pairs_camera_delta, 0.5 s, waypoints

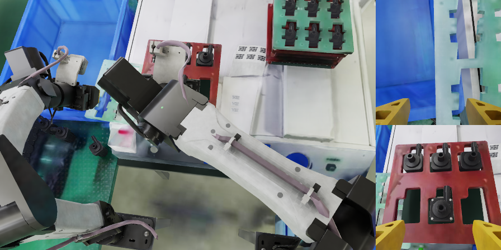R -33 -89 571, 9 -43 90, 99 11 -5, 61. L -286 -89 729, 15 -16 98, 98 18 -12, 50. Camera 880, -6 -33 -94

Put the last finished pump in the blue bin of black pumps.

R: position x=+1 y=+3 z=+34 rotation rx=-0.9 ry=+2.7 rz=-1.3 grip=+1 | L: position x=+3 y=-2 z=+0 rotation rx=+0.1 ry=+0.3 rz=+0.1 grip=-1
